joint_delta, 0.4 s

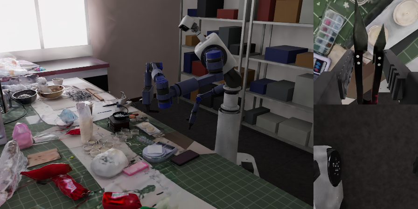R joints -95 78 100 -103 20 46 -8, 270 -432 -267, 24 -2 -97, -1 -100 2, 82. L joints -30 48 -6 -115 -83 92 -72, 518 334 174, 0 0 -100, -1 -100 0, 26. Base. Head 26 61. Camera 184 2026 839, 15 -93 -34, -99 -16 0

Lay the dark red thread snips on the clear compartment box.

R500500500500500500500499 L485468577500519434595489 B500500500
